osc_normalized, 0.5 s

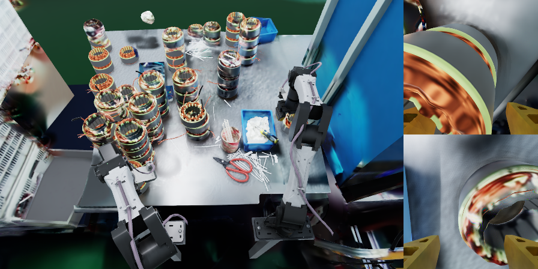R 457 -344 81, 0 -8 -100, 8 -99 8, 53. L 160 320 94, 22 9 -97, -90 -36 -24, 58. Camera -183 48 898, 57 0 -82, -3 -100 -3

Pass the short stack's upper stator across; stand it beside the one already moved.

[0.000, 0.000, 0.000, 0.000, 0.000, 0.000, -0.15, -0.009, 0.009, 0.009, 0.013, -0.006, 0.004, 1.00]
